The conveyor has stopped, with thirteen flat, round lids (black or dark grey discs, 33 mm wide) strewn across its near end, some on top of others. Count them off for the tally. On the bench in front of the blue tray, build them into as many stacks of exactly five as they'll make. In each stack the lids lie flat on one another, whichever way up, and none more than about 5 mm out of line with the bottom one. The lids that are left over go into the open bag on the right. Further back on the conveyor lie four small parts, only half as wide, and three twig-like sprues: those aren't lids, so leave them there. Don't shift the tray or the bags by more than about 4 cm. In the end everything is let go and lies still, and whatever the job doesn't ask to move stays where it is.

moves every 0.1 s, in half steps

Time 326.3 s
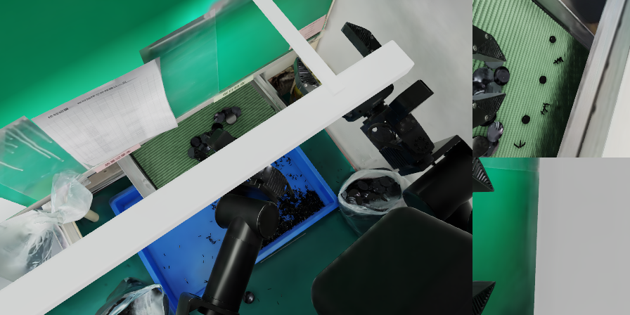C573 R532649354440486579580495560103e619697243 L478747337441562552560490580042e489699222

hold
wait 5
L498502503503504500500
L495504503503508500500
L489506504502516497500
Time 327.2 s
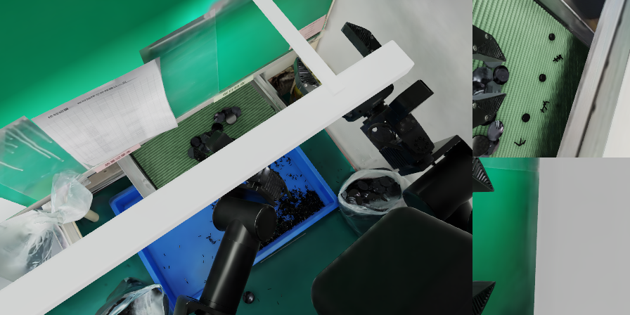C573 R532649354440486579580495560103e619697243 L478748338444561556563488577042e487699220

L488506506501522496500
L478506506504528495500e433488473
L475504509507532495500e424482471
L471506508507534498500
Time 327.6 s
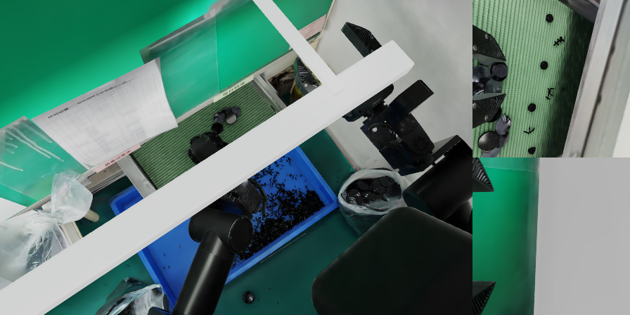C573 R532649354440486579580495560103e619697243 L477750340461561569578482560042e475697215

L474508510505534497500
L475512509503522500500
L474512510502512501500
L487516510
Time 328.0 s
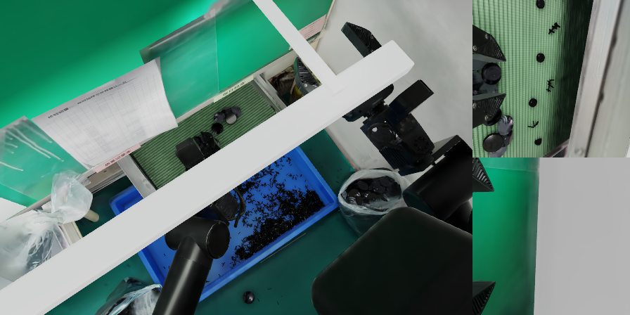C573 R532649354440486579580495560103e619697243 L473752342473560575585479548042e468694212

L487516507
L494510508
L498506509
L501502506500500500483
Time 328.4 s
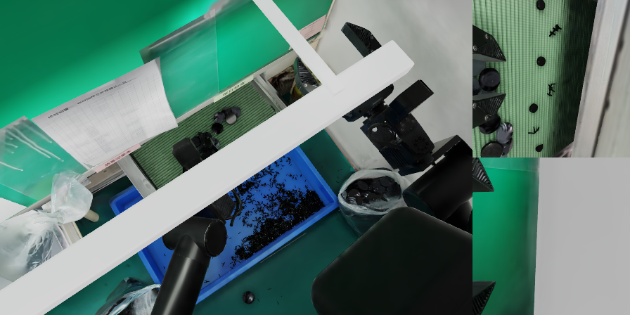C573 R532649354440486579580495560103e619697243 L471754343472560575586480548040e468694213

L502500504500500500483
L502498504500500500488
L502498504500500500495
L500500503500500500495
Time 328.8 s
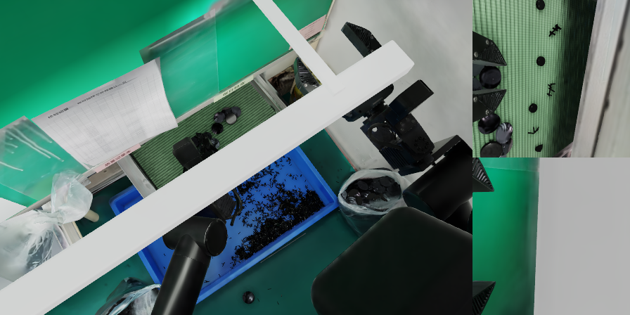C573 R532649354440486579580495560103e619697243 L472754343472560575585480548031e468694213

L502500501500500500495
L502500501500500500505
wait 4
L501492498
L502484497
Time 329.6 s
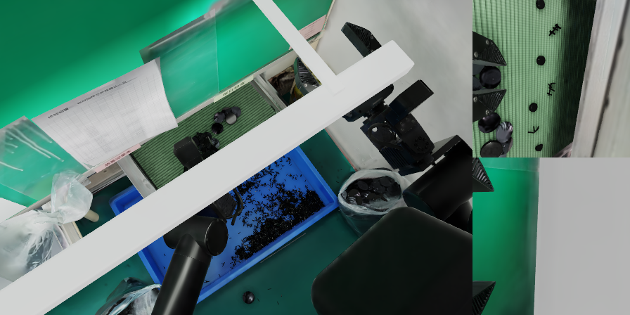C573 R532649354440486579580495560103e619697243 L472754343472561575585480548031e468694213

L507466485
L505454474
L518466438
L530484407
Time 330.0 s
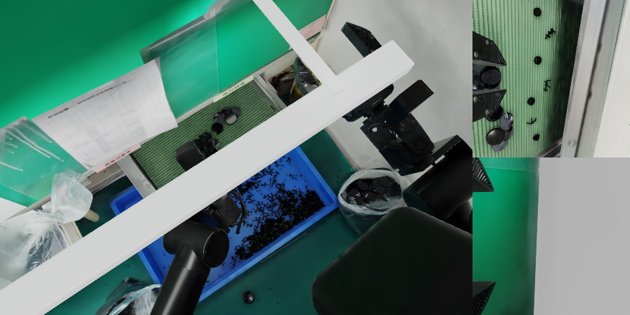C573 R532649354440486579580495560103e619697243 L475745335472560575585480548031e465693206

L541502380500506503500
L547508369499510507500e500496380
L547520362497512508500e507490378
L550528359497512508500
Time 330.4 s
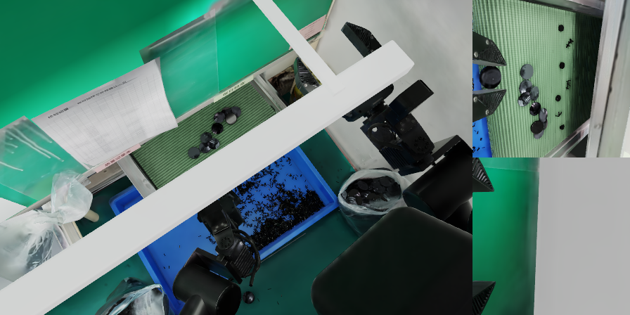C573 R532649354440486579580495560103e619697243 L484745311473557578590485542031e464692185

L547536362498512509500
L552546363497514508500
L551554364495514509500
L551556367495512509500e521470418
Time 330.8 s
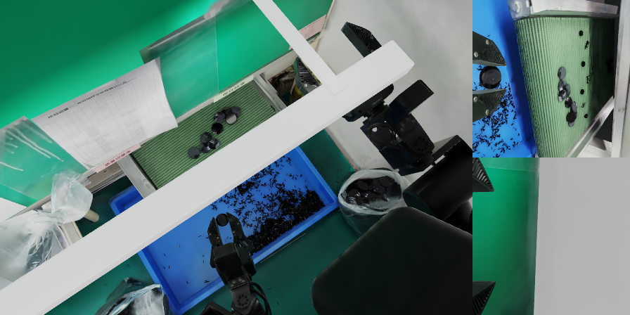C573 R532649354440486579580495560103e619697243 L493752286476553581594492533031e464685167

L551560367495512509500e529472424
L549562363494512508500
L548564365495512506500
L547564369497510508500
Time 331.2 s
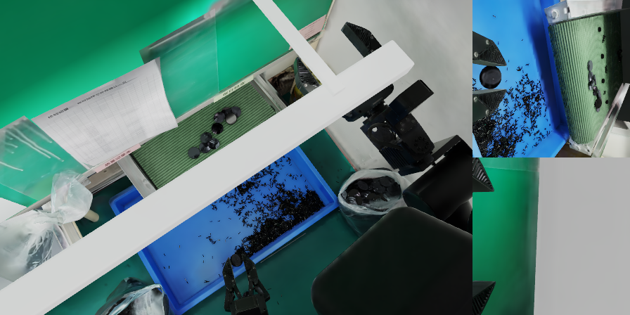C573 R532649354440486579580495560103e619697243 L502762262479552583597499525031e470682156

L543584381496506505500e554502464
L540600397e571520477
L527606427
L517602455
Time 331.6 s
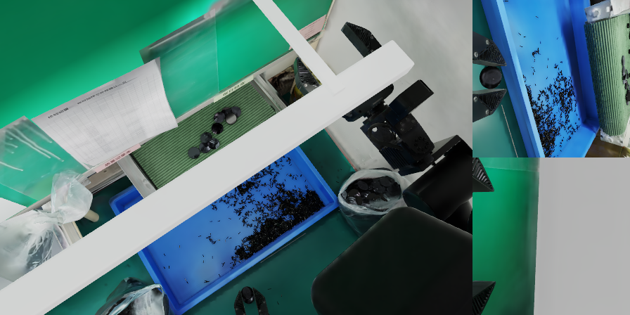C573 R532649354440486579580495560103e619697243 L508781244481553583597500523031e481686154

L508580483
L502562497
L499538502
L496522502
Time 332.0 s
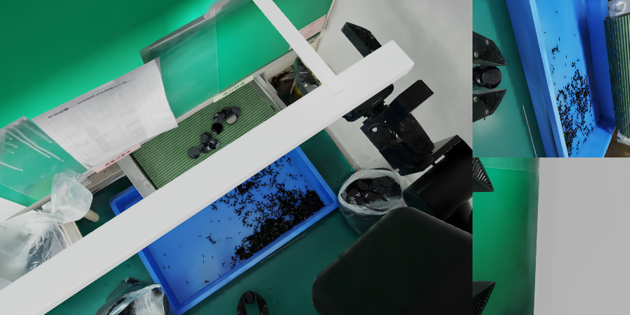C573 R532649354440486579580495560103e619697243 L510792242481553583597500523031e490692159

L496508502
L496502502
L498500503
L498500503
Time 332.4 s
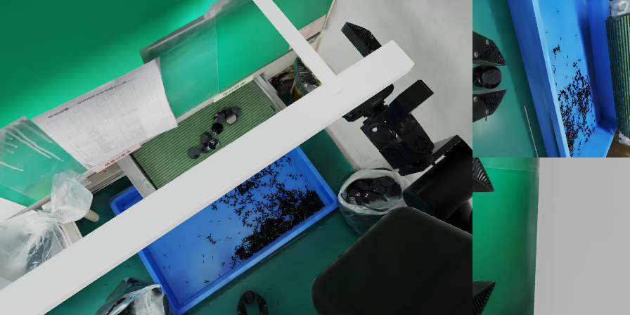C573 R532649354440486579580495560103e619697243 L509793243480553583597500523031e491692160

L496500502
L496500502
hold
Le505496494
Le506496492
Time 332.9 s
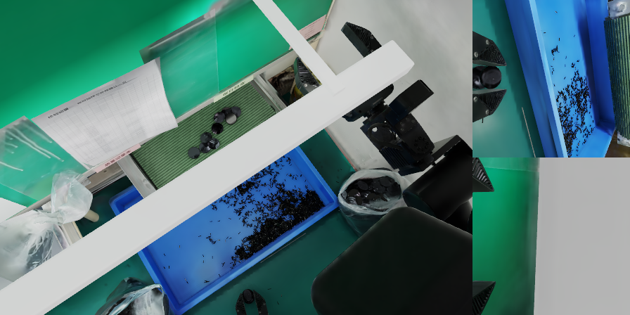C573 R532649354440486579580495560103e619697243 L509793243480552583597500523031e491692160

L501500496
L504500498
hold
hold
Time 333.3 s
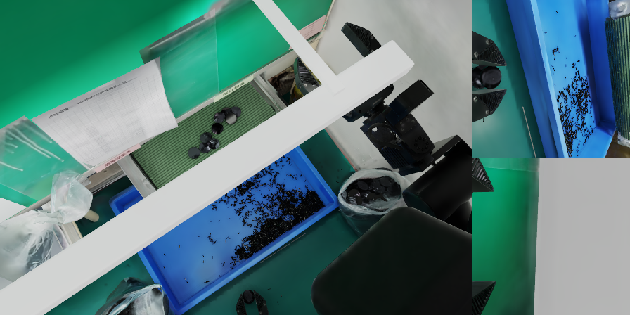C573 R532649354440486579580495560103e619697243 L509793243480553583597500524031e492692159

hold
hold
hold
L501506496
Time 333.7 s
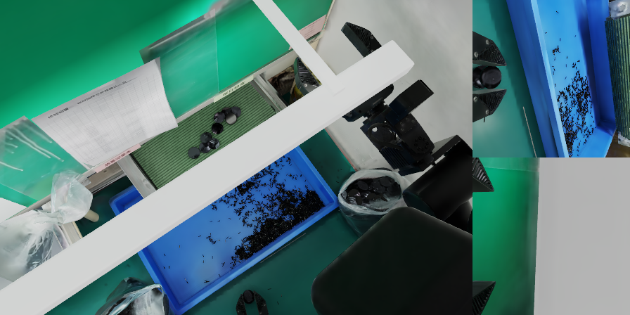C573 R532649354440486579580495560103e619697243 L509793243480553583597500523031e492692159

L503510490
L502508494
L500506500
L499502502500502500514
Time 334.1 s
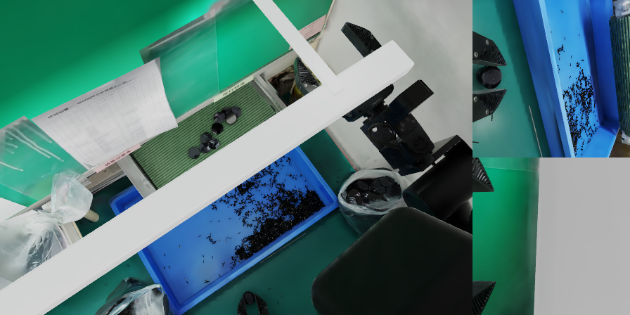C573 R532649354440486579580495560103e619697243 L510795241481553582597500523032e494693160

L496500505500500500511
L495498503502500501508
L498498503
L498498503
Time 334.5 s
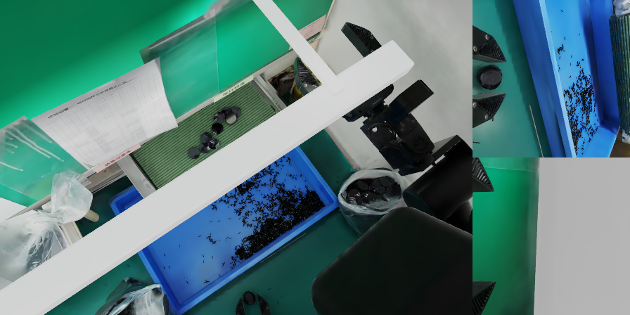C573 R532649354440486579580495560103e619697243 L510795241481553583597500523041e493693160

L496498505
L498498503
L499486502
L499476502
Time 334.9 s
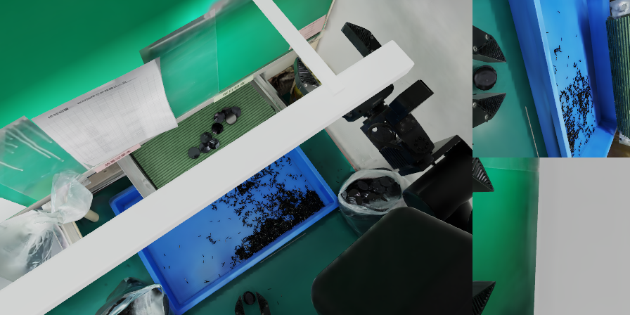C573 R532649354440486579580495560103e619697243 L509793242480552583597500523041e492692159

L500450500
L498430499
L495406516
L492396529
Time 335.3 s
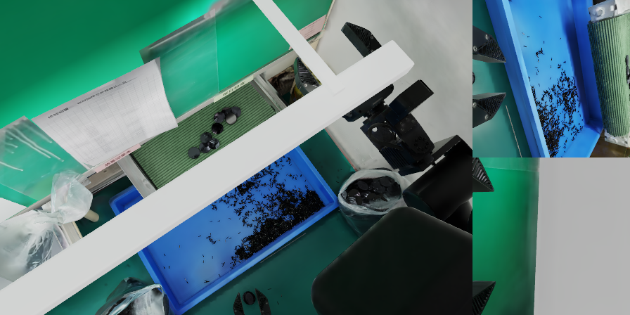C573 R532649354440486579580495560103e619697243 L508778246480553582597501523041e482685152

L483398563500500497500e453456473
L473410586497498495500e463472489
L466426608498496493500
L465440620501498493500
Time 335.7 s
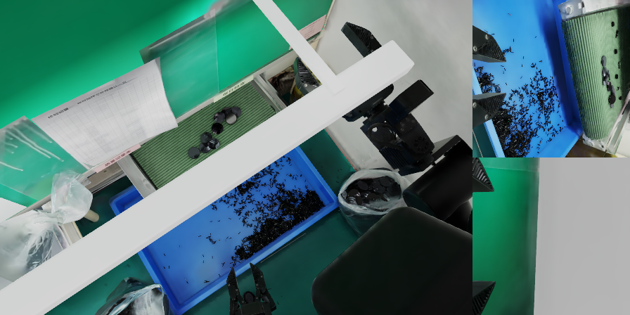C573 R532649354440486579580495560103e619697243 L504763263481557580597497524041e475681152

L459444630502498494500
L458442635501496493500
L458440638501496493500e511546557
L459438640502496494500e521550567
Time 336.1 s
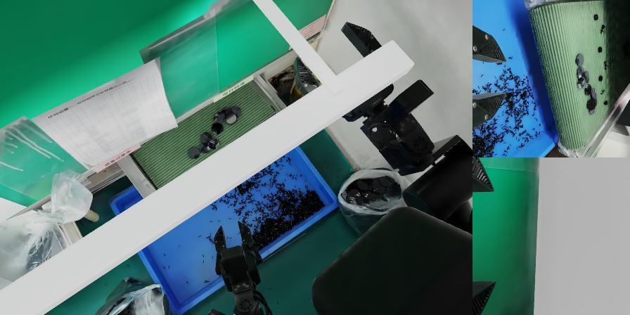C573 R532649354440486579580495560103e619697243 L496755288483561578596493526041e473688163

L459448636503494492500
L457454639502494494500
L456468641
L455472645504496498500
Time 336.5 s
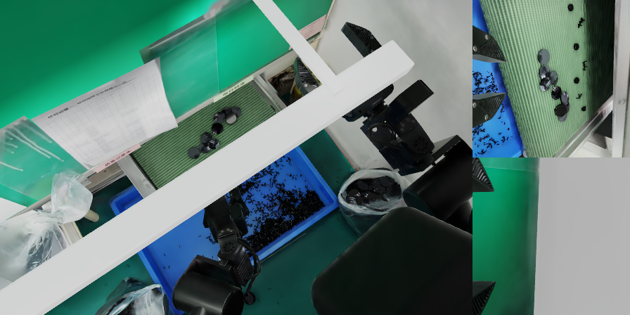C573 R532649354440486579580495560103e619697243 L489749314484562577595489529041e476697182

L461486627e522526608
L466492611e520516597
L478498577
L484498553
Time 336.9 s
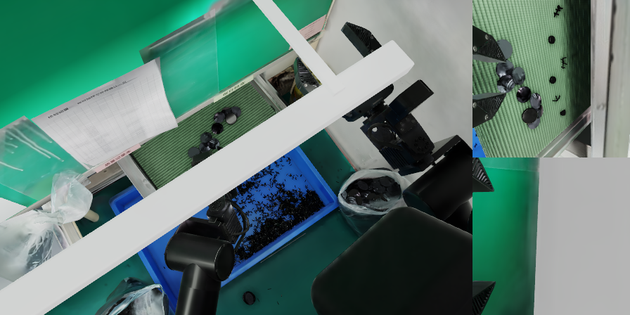C573 R532649354440486579580495560103e619697243 L484748332484561577595488530041e478700199

L490500525
L497500510
hold
hold
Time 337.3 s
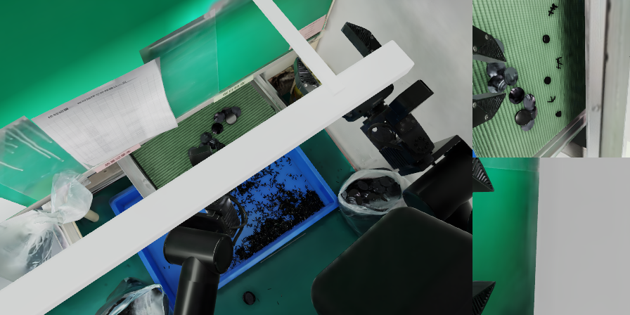C573 R532649354440486579580495560103e619697243 L483748335483561578595488530041e479700202

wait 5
L498502509
L495504519
L490508535
L486510547
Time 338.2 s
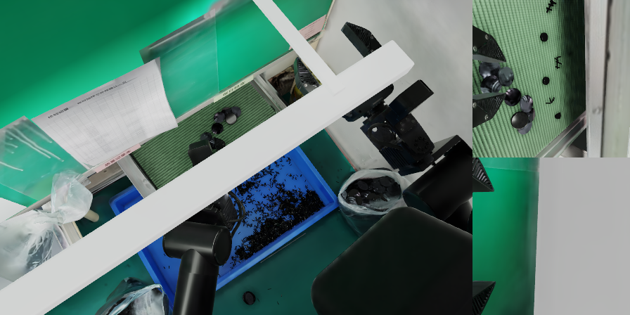C573 R532649354440486579580495560103e619697243 L481750339484561577595488530041e479700206

L487512546
L489514537
L494518523
L496516515e488492519
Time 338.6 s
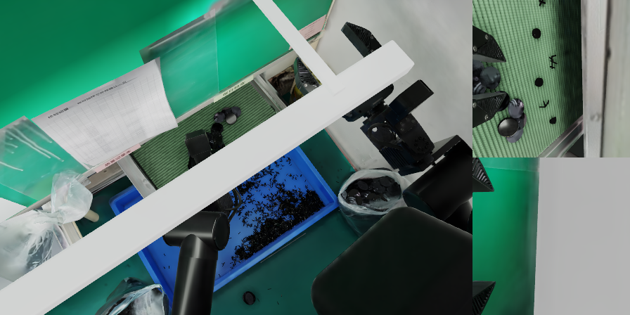C573 R532649354440486579580495560103e619697243 L480753346484561577595488530041e479699212

L498510509e483492512
L492506504
L493502502499500502484
L497502500500500500484
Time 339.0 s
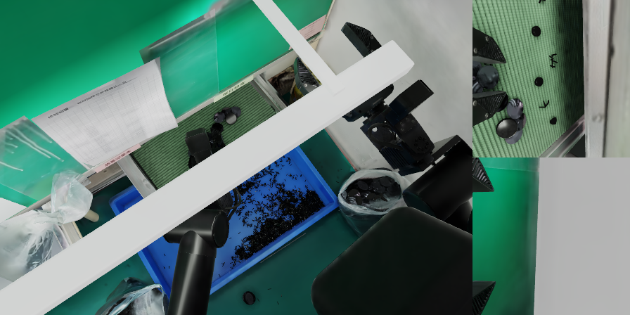C573 R532649354440486579580495560103e619697243 L479754347484561577595488529034e478698214

L498502499500500500488
L500502497500500500495
L500502497500500500495
L498502499500500500495
L500502497500500500505
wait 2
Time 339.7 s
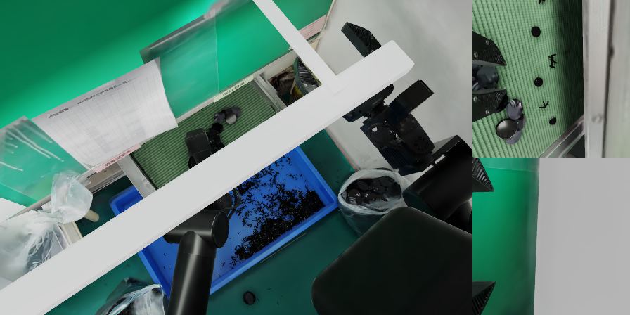C573 R532649354440486579580495560103e619697243 L479754347484561578595488529031e477698214

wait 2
L501494498
L501486496
L504466485
L504450475
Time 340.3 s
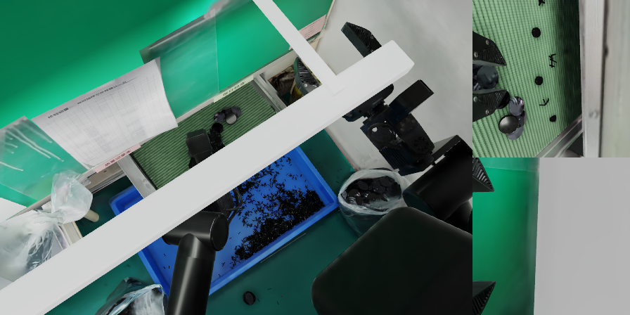C573 R532649354440486579580495560103e619697243 L480750344484562577595488529031e476698210

L514460443
L522478410
L533500381500502503500
L536504370501502506500
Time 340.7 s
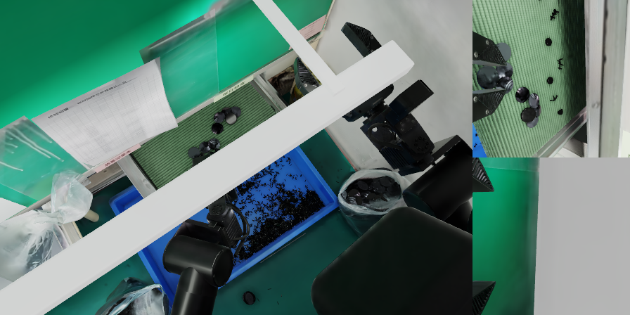C573 R532649354440486579580495560103e619697243 L484745326483560578595490529031e474698194

L541514364501502506500
L542522362502504504500
L542534362499504504500
L543542364498504506500e520462386
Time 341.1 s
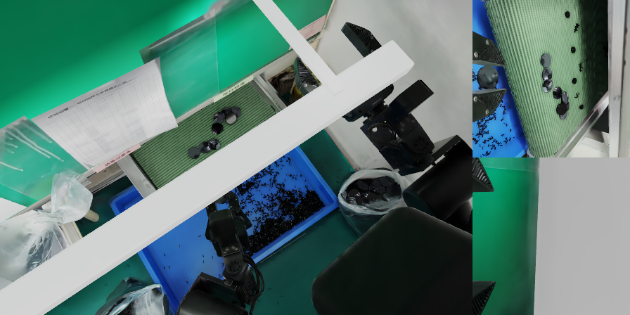C573 R532649354440486579580495560103e619697243 L491748301481556580596494527031e474692171

L544548367501504506500e527458394
L543554364500504503500
L542560362496504505500
L541560364496504505500
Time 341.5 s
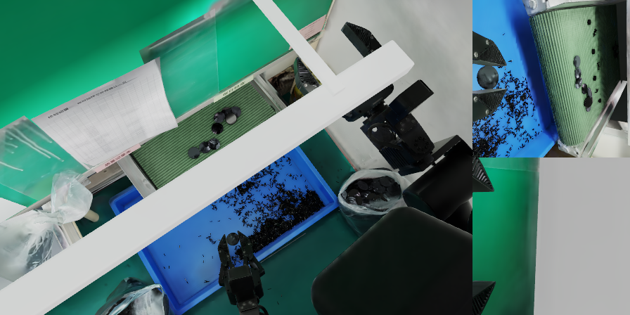C573 R532649354440486579580495560103e619697243 L499757276481553582597498524031e478684154

L541560367499502504500e533464442
L540562368498502506500e542470449
L538580380
L530592397
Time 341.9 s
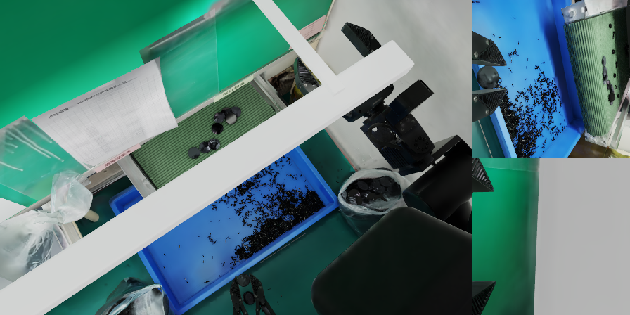C573 R532649354440486579580495560103e619697243 L506770252480552583597501523031e485680146

L523600429
L516600457
L507578485
L503560500e547534534
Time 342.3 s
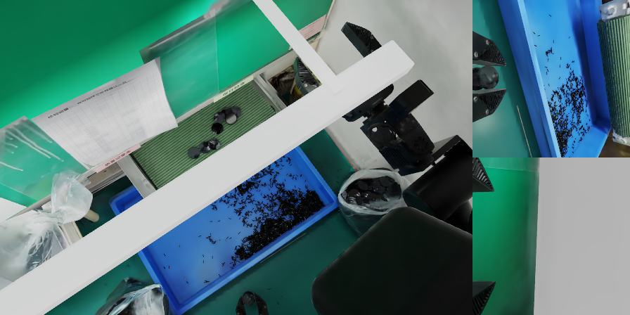C573 R532649354440486579580495560103e619697243 L509788242481554582597500523031e494686150

L499536507e534524524
L495522506
L495508509
L495500509
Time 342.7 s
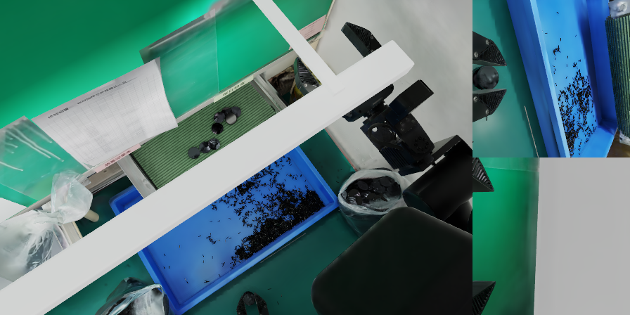C573 R532649354440486579580495560103e619697243 L509792242480554582597501523031e498689153

L497496508
L497498508
L497498508
L497498508
L498498506
